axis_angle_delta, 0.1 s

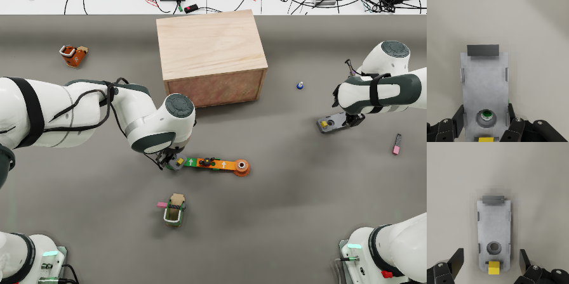R 452 -486 69, 0 0 -100, -97 -26 0, 76. L 316 111 45, 1 16 -99, 79 -60 -9, 57. Camera -60 -3 1028, 40 -3 -92, -3 -100 2

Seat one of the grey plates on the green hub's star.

right position: 0.0 -0.1 -0.9; rotation: 0.53 -0.53 -0.66 0.1; gripper: 7.6
left position: 0.1 -0.2 0.1; rotation: -0.72 -0.55 -0.43 0.2; gripper: 1.7
